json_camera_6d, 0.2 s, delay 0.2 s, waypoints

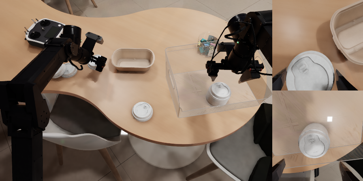R 312 -37 697, 5 52 85, 100 4 -8, 87. L -172 -125 875, 33 6 94, 86 40 -32, 79. Camera 699, -5 -56 -83
{"right": {"position": [0.312, -0.037, 0.697], "rotation": [0.078, -0.851, 0.520, 0.996, 0.041, -0.082], "gripper": 0.087}, "left": {"position": [-0.172, -0.125, 0.875], "rotation": [0.400, -0.913, -0.085, 0.855, 0.405, -0.324], "gripper": 0.079}}

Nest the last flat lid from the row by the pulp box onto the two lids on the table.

{"right": {"position": [0.312, -0.036, 0.697], "rotation": [0.078, -0.851, 0.519, 0.996, 0.042, -0.082], "gripper": 0.088}, "left": {"position": [-0.171, -0.127, 0.873], "rotation": [0.397, -0.913, -0.089, 0.854, 0.403, -0.328], "gripper": 0.066}}
